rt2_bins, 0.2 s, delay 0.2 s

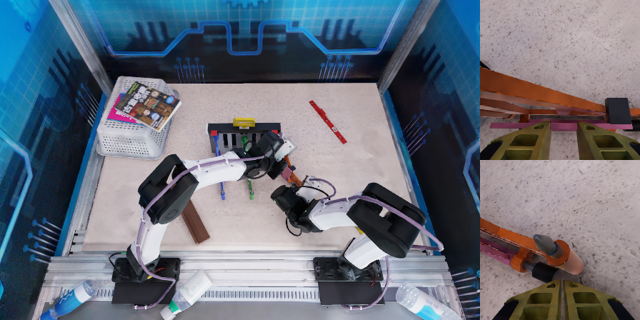R 255 -179 21, 74 -15 -65, -45 -84 -31, 0. L 338 -118 91, 43 -53 -73, -79 -62 -1, 17. Camera -151 12 970, 49 1 -87, 0 -100 -1

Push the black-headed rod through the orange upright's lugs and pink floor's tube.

0 128 128 127 128 128 128 255 128 128 128 128 128 128 250
